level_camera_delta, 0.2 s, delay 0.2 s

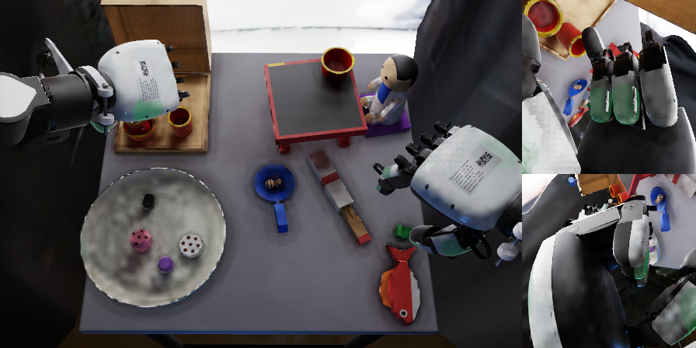R 173 573 215, -69 69 -20, 55 33 -76, 49, tips 36 107 75, 38 33 82, 11 74 12, 24 73 -4, 37 72 -19. L -175 624 390, 4 100 -8, 87 0 49, 49, tips 49 -110 61, 49 -37 66, 29 -76 1, 46 -71 -7, 57 -73 -27. Camera 702, 0 91 41, 100 0 0

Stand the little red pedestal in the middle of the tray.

R500500500500500500506t500499500i500501500 L498506500500500500496t500499500i500500500
